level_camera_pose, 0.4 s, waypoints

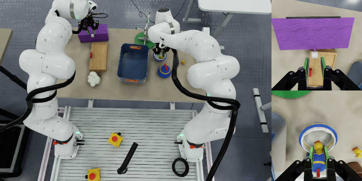R 201 1085 727, 9 97 -21, 97 -4 24, 30. L -296 1017 872, 0 100 0, 99 0 11, 36. Camera 1149, 2 92 39, 100 -2 0
R550771432509597479597496524030 L426754468500600500599500511036

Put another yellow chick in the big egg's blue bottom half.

R551762433509598480597496523030 L426754468500600500599500511035
